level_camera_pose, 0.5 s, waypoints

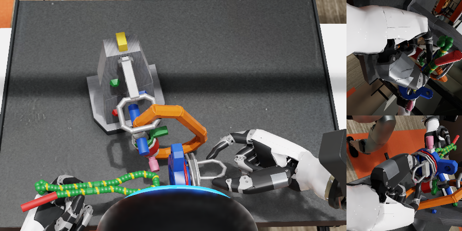R 78 658 222, -97 13 -19, -13 36 92, 35, tips 5 75 184, -5 127 180, -14 82 116, -32 84 115, -51 89 116. L -111 667 191, 62 -66 42, 16 -42 -89, 18, tips -3 -81 181, -12 -118 178, -21 -81 116, -38 -83 114, -56 -87 113. Camera 861, 3 91 42, 100 -3 0
R519665305403513481487536592035t500500500i500500500m500500500r500500500l500500500 L472667298562434542516458411018t500500500i500500500m500500500r500500500l500500500

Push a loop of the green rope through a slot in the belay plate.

R519665305403513481486536592010t500499500 L476668298562434542515458411008t500501500
